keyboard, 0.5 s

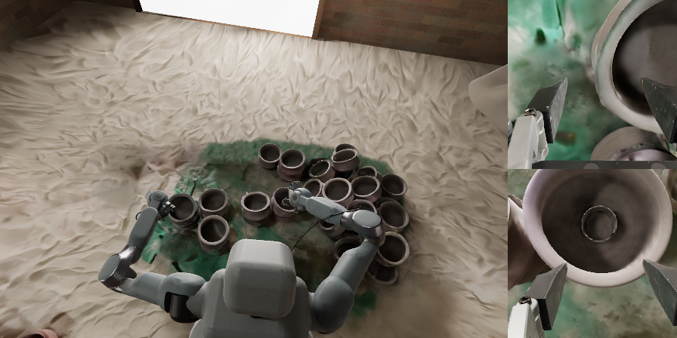R 234 1369 693, -3 93 37, 100 0 8, 65. L -470 1381 613, -12 98 18, 59 -8 80, 61. Camera 1626, 1 83 56, 100 -1 0

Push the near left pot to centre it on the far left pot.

L> d3 f3 w2 e1 j1
